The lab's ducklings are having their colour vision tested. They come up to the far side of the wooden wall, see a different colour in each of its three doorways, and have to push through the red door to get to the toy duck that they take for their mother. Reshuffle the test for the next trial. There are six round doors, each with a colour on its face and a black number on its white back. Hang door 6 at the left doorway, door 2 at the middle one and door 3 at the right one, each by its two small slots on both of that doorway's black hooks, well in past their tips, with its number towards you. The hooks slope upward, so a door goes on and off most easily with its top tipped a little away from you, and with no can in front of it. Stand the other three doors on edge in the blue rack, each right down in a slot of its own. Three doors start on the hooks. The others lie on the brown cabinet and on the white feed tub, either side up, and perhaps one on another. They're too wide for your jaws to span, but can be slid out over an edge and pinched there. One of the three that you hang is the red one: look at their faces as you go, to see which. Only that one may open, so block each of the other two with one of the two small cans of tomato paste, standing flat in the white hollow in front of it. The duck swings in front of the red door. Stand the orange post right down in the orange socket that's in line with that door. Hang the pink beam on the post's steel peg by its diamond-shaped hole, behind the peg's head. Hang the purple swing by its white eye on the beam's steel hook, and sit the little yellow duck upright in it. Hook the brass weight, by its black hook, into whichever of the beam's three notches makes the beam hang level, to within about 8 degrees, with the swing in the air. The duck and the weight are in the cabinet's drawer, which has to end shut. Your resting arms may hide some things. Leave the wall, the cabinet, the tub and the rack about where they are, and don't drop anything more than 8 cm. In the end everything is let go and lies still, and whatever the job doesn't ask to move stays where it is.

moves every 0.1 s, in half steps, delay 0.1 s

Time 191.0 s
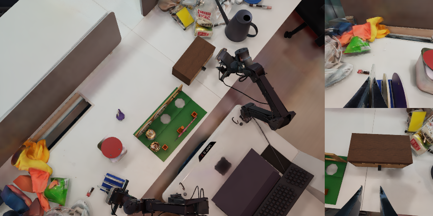C576 R571822388446575537557500582028 L429841233412531535538503592004

L514552497493496485497
L515552493495494480497
L516554492495494480497
L516554492497496480497
L516554492497496480497
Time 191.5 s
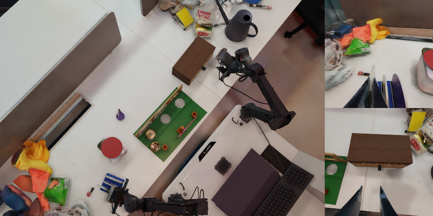C576 R571822388446575537557500582028 L429841234411529535538506592004

L516554492497496480497
L516554492497496480497
L516554492497496480497
L516534490499496477497
L515516489502496476497
L514504487503496478497
L509488489504498486497
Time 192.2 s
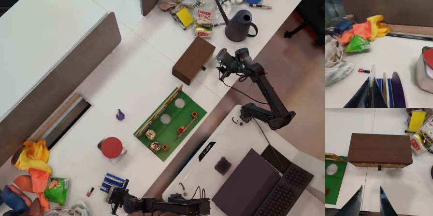C576 R571822388446575537557500582028 L430841233412535534537503593004

L504490494504500492497
L502494499
hold
hold
hold
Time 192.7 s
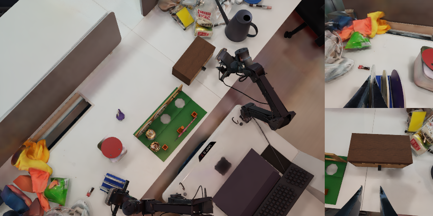C576 R571822388446575537557500582028 L431840232414539534537500593004

hold
L496502506
L493504511
L494512506
L494518500
L496524495
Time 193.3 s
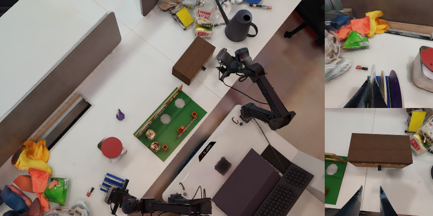C576 R571822388446575537557500582028 L430841233414538535538499593004

L500528494
L502534495496498495497
L504540492496498493497
L506542492497496491497
L510546492492496490497
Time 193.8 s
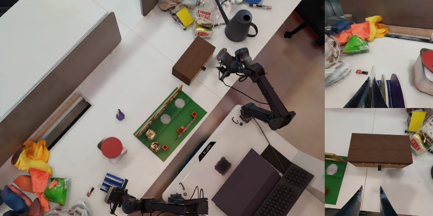C576 R571822388446575537557500582028 L429841234413533536539501592004

L513552494490494489497
L513554494487492487497
L511554490490492484497
L512554485494492481497
L514554487494494481497
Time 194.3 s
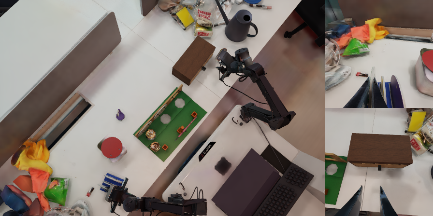C576 R571822388446575537557500582028 L428841235412530536539505592004

L514554487494494481497
L514554485494494481497
L514554485494492481497
L514554485495492480497
L514554485494492481497
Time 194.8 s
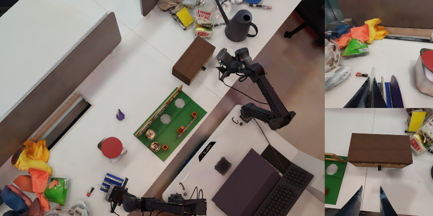C576 R571822388446575537557500582028 L428841235412530536540505592004

L516536484497492480497
L516518486499492479497
L514504487501494478497
L509486490503496484497
L505488496503498490497
L502496499
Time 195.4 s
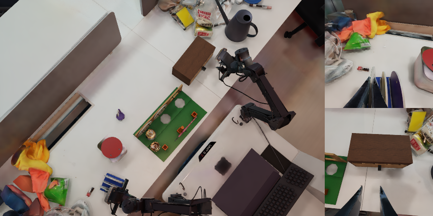C576 R571822388446575537557500582028 L430839233414538534537501593004

L502506499
hold
hold
hold
L495502498
L490502495498500501497
